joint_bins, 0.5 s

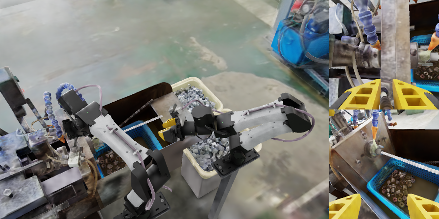R joints 55 50 19 12 6 22, 195 22 196, 62 72 -31, 63 -70 -34, 52. L joints 17 72 78 -61 -3 22, 295 332 281, 53 23 -82, 1 -96 -26, 12. Camera -367 354 1105, 55 -33 -77, -51 -86 1

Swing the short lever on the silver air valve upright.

128 128 128 128 128 128 139 128 127 127 130 128 129 126
